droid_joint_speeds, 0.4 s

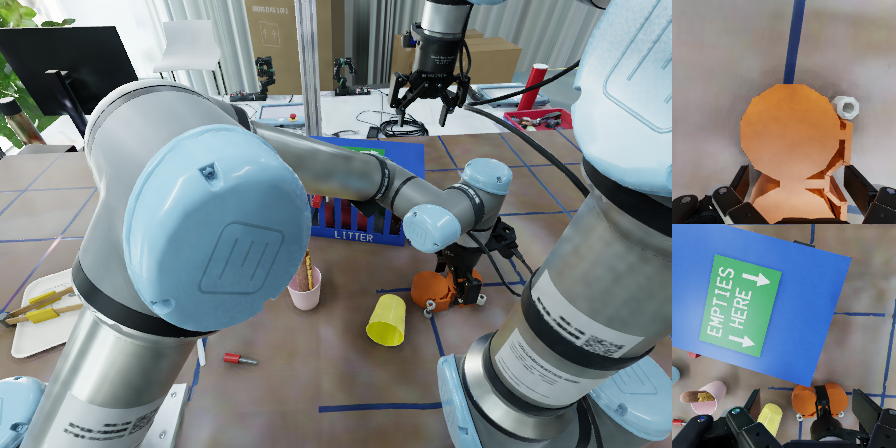R joints 89 -93 94 -91 -87 -4, 478 -228 327, -2 6 -100, 4 -100 -6, 84. L joints -146 -132 -81 -58 90 26, 296 -294 24, 0 0 -100, -99 -13 0, 84. Camera -144 -25 651, 73 -3 -68, -6 -100 -2

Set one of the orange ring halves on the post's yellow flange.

[0.00, 0.00, 0.00, 0.00, 0.00, 0.00, 0.00, 0.00, 0.00, 0.00, 0.00, 0.00, 0.00, 0.59]
